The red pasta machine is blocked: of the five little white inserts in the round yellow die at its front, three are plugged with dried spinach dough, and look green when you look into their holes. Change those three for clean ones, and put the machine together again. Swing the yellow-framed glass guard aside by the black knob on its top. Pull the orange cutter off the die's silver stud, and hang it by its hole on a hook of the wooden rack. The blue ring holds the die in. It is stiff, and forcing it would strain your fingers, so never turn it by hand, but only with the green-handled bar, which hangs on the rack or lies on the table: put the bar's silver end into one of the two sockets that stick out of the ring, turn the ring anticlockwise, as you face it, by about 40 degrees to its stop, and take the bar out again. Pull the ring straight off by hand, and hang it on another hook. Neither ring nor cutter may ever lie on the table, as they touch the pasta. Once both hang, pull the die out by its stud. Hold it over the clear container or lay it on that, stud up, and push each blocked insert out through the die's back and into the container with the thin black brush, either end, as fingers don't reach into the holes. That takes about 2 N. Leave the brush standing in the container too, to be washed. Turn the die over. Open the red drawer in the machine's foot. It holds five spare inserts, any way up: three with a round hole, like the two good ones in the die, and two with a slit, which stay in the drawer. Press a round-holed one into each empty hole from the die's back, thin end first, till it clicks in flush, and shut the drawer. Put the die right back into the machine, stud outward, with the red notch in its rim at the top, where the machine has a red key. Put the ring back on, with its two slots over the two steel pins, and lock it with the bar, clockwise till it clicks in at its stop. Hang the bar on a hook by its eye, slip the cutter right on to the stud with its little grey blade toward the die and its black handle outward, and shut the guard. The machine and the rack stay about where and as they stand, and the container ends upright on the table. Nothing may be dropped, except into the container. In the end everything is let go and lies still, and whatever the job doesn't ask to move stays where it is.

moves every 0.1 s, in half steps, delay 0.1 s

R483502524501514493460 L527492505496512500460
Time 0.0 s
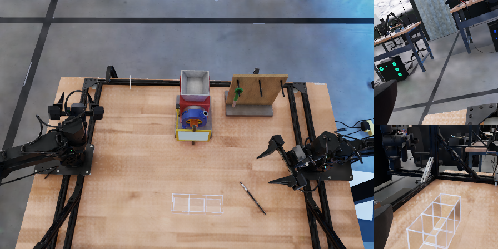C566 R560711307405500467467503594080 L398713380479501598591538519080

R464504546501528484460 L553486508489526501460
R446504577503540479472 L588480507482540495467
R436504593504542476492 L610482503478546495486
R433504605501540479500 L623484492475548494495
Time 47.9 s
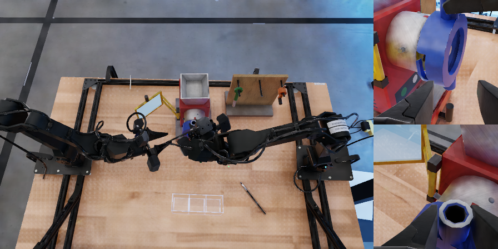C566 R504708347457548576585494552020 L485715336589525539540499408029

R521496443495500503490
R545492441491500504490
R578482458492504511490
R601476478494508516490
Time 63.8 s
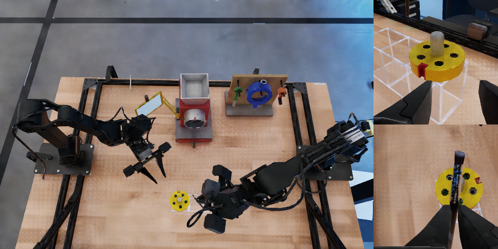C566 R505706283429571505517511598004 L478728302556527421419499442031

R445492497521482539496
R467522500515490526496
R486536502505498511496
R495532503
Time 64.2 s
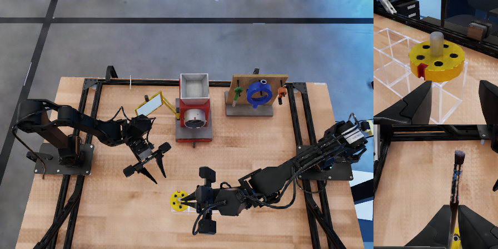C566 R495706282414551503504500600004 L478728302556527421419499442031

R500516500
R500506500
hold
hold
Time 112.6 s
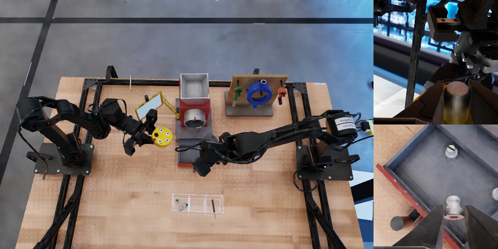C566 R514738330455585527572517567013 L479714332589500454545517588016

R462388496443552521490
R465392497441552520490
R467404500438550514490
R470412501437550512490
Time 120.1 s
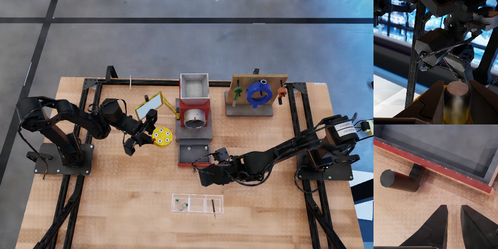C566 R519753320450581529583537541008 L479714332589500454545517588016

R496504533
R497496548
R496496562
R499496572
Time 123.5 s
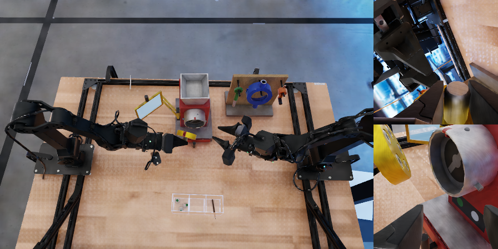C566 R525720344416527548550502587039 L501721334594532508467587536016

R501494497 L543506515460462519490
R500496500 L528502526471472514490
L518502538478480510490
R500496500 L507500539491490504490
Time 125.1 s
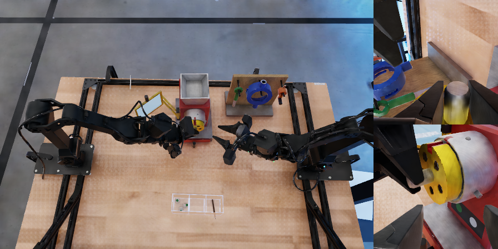C566 R525718344415525547548500587039 L509723344585549522450587500016

L500500504
L501498506
L500498504
L500500504
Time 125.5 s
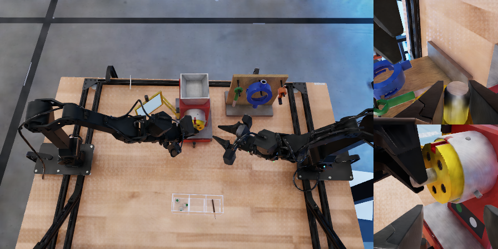C566 R525718344415525547548500587039 L509723345585549522450587500016

hold
L500500504
L499500507
L500500504
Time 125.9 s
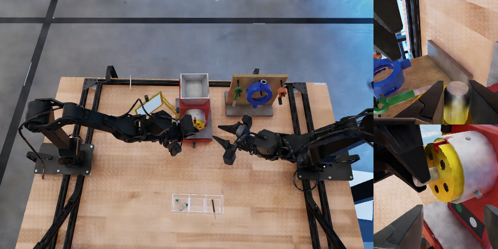C566 R525718344415525547548500587039 L509723346585549522450587500016

L500500504
L500498504
L500498504
L501498506
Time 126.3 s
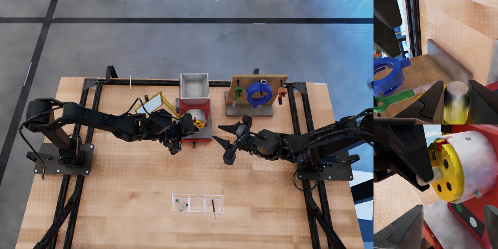C566 R525718344415525547548500587039 L509723347585549522450587500016

L500498504
L500498504
L500500504
L500500504
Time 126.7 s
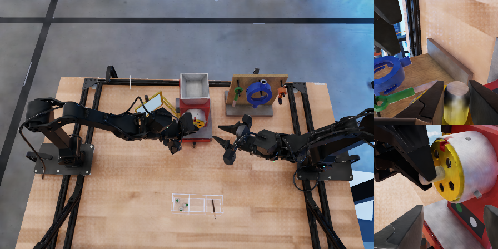C566 R525718344415525547548500587039 L509723348585549522450587500016

L501500506
L500500504
L500500504
L500498504
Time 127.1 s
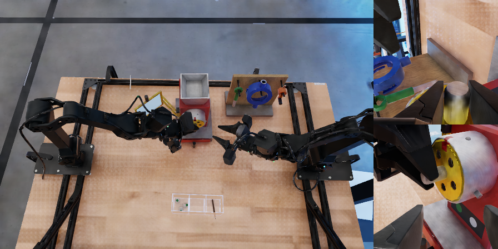C566 R525718344415525547548500587039 L509723348585549521450587500016

L501496506
L498498505
L500498504
L500500504
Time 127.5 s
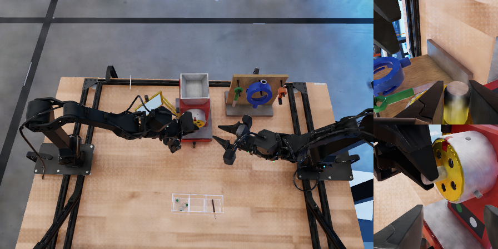C566 R525718344415525547548500587039 L509723348585549520450587500016

L500498504
L500498504
L500498504
L500498504
L500498504
L500498504
R517492521496510495495 L500498504500500500515
R534482539489522492495 L500498504500500500515
R562470555484532490500 L478488495500498500513
R580462561481536489500 L455480480
R595454559483538493500 L449482471480484492500
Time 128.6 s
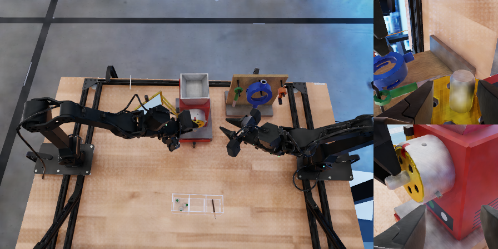C566 R533714352425533557562503579034 L506720348585548522451587500030

R600456552484536494500 L454490469461470483500
R603458548485534496500 L465500468446460475500
R605458547488532497500 L473506471444458471500
R598464546487528495500 L477510475442458468500
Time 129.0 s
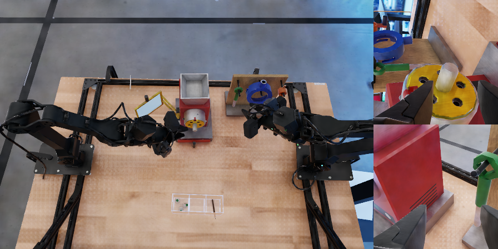C566 R553705362443543570579508560034 L498718343585543529466588468030

R590468548486524494500 L481508478442458466500
R561478553489514492500 L482510482441460464500
R534486557491504491500 L485512483440464462500
R511494546494498492500 L488512488439468461500
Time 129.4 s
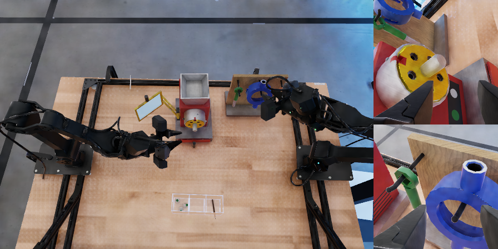C566 R569699373455551573588509547034 L494719339585535540502572431030

R502498532496494495500 L489510492439472461500
R501500515 L489504496439478461500
R500500504 L489504501440484462500
L491498504448492470500
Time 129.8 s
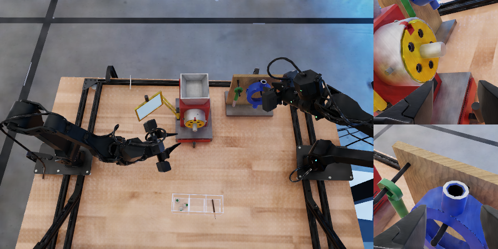C566 R570698378455555570587508549034 L492720338585529544534533412030

L492494506457498476500
L494496505471500485500
L495496503480500490500
L498498501490500494500
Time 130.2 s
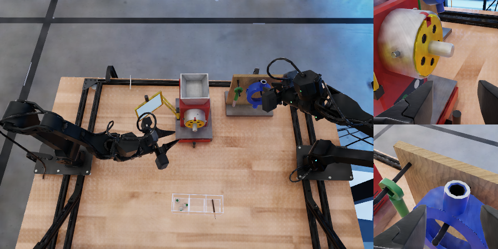C566 R570698378455555570587508549034 L491719339588526540540503409030

hold
L501502497
L500502496
L500504496
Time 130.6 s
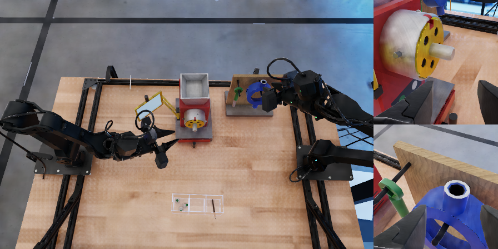C566 R570698378455555571587508549034 L491718339589525539541499409030

hold
hold
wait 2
R492512520499502503500
R482524535496502506500
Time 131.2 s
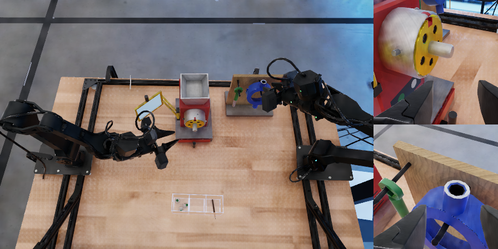C566 R570699379455554571587508549034 L491718339588525539541499409030

R482524535495502504500
R486518527495500504500
R494510514
R497504504
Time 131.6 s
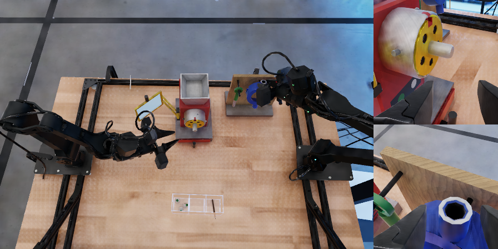C566 R567703385454555570587513547034 L491718339589525539541499409030

hold
hold
hold
hold
R500500500500500500465
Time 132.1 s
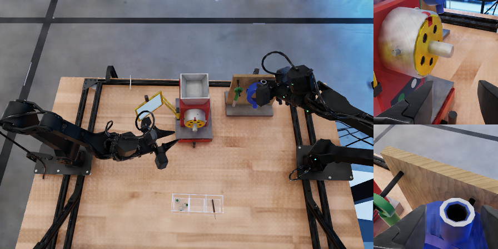C566 R566703385454555569587513548034 L491719339588525539541499409030

R501500502500500500465
R500500500500500500479
R500500500500500500480
R497500499500500500480
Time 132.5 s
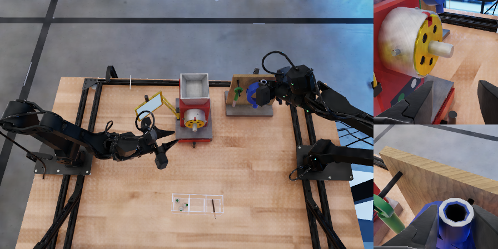C566 R566703385454555569587513548020 L491719339589525539540499409030

R500500500500500500480
R498494496508500498490
R499486494516500497490
R497482490522500496490
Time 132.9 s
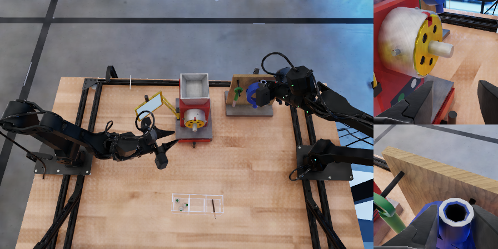C566 R566702384454553571587511548020 L491719339589525539540499409030

R499480489524502495490
R498486468518502496490
R499490447512502497490
R498496432
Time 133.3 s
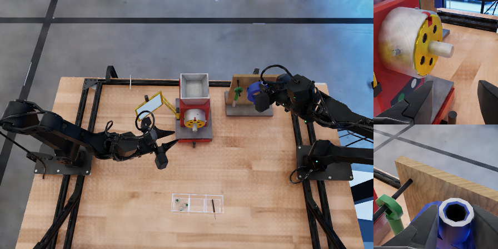C566 R565699380456544578587501549020 L491719339589525539540499409030

R499500429
R474504424496500500490
R448508419491500500490
R424502416494500501490
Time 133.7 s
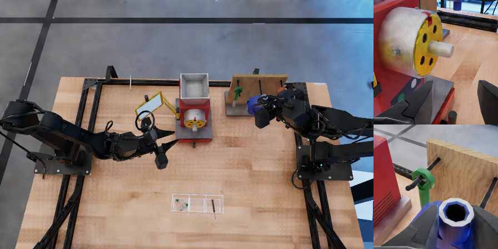C566 R562699365456544578587500549020 L491719339589525539540499409030

R415502415
R407498418502500504490
R404498420503498507490
R400504430503498507490
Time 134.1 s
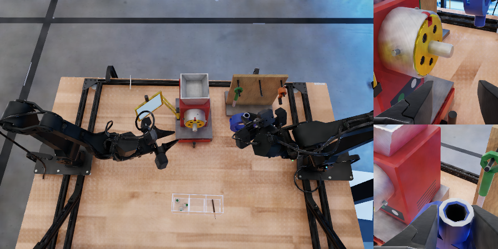C566 R545699348455544578587501550020 L491719339589525539540499409030

R396512437503498505490
R390520460
R387526477499502503490
R392526501
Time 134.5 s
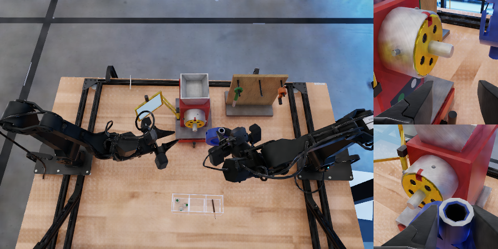C566 R523703338453542578586503550020 L491719339589525539540499409030

R403524515501500497490
R436516533502498495490
R462510541504498494490
R484504536
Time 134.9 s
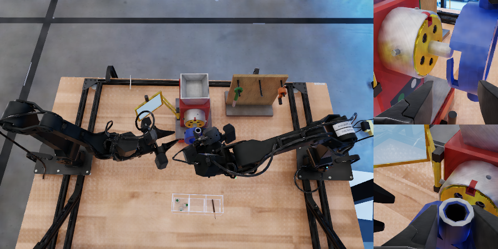C566 R507707341454543578586501550020 L491719339589525539540499409030

R495502531
R501500515
R500498504
hold
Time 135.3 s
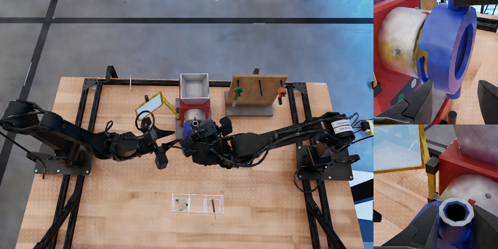C566 R506708347454543578586500551020 L491719339589525539540499409030

hold
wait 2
R499500503501500497490
R497500508501500493490
R496502506501498493490
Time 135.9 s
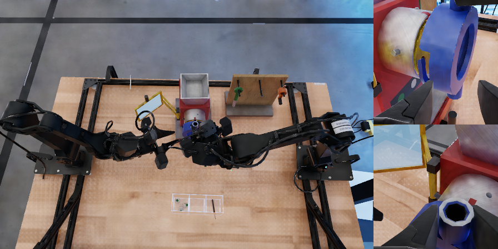C566 R505708347455543578586499551020 L491719339589525539540499409030

R497502508
R497502508500498496490
R498500510500500496490
R497500508502500495490
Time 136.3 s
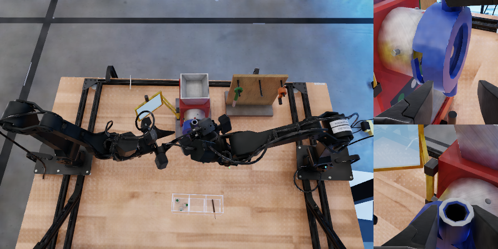C566 R505708349456544578586496551020 L491719339589525539540499409030

R499502507
R500502509
R501502511
R498498510
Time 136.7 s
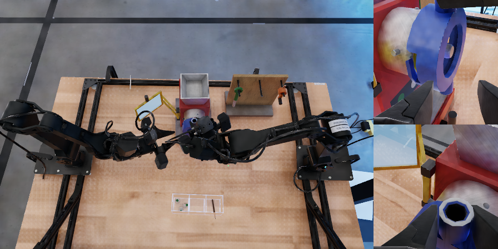C566 R505708350456545578586494551020 L491719339589525539540499409030

R501500511
R501500506
R501500506
R500498509
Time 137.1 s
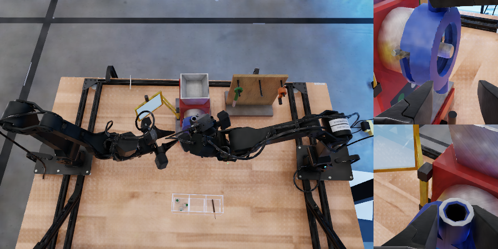C566 R505708352456545578586494551020 L491719339589525539540499409030

R501500511
R501500511
R501500511
R500500509
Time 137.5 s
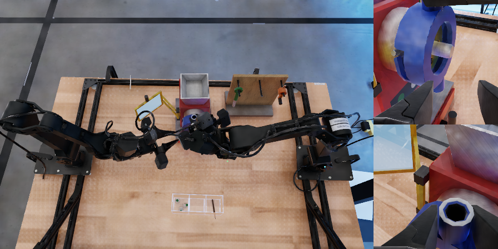C566 R505708354456545578586494551020 L491719339589525539540499409030

R501500506
R502498508
R502500513
R500500513
